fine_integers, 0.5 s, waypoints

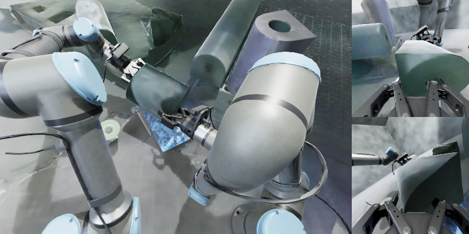R 432 25 173, 69 70 -18, 56 -67 -49, 88. L 593 119 167, -48 -79 -38, -84 54 -7, 62. Camera 72 2 745, 49 -3 -87, -2 -100 2
43228,2465,17276,-19312,-2654,-12919,8760,59272,11868,16726,9306,-18069,7138,6200

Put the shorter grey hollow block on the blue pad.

43016,1869,17076,-19240,-2443,-13144,8727,59052,10872,16326,9319,-18050,7131,2175
